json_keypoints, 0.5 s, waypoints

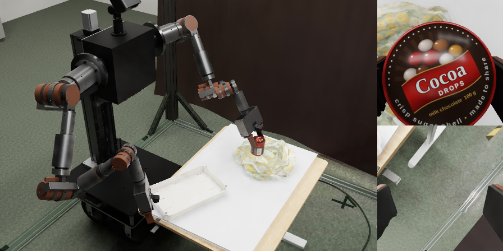R 457 -448 132, 28 0 -96, 63 -75 18, 72. L 607 171 167, 50 -1 -87, -2 -100 0, 66. Camera 1211 -1301 1318, -46 68 -56, 83 56 0
{"right": {"points": [423.7, -447.9, 247.5, 427.7, -413.4, 123.7, 486.1, -482.4, 140.5]}, "left": {"points": [547.0, 172.0, 270.9, 605.7, 128.0, 166.7, 607.6, 213.7, 166.8]}}

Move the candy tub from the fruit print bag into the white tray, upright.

{"right": {"points": [424.0, -448.1, 247.7, 427.8, -413.4, 124.0, 486.2, -482.5, 140.6]}, "left": {"points": [491.2, 76.6, 274.7, 534.1, 19.1, 170.8, 560.0, 93.5, 170.2]}}
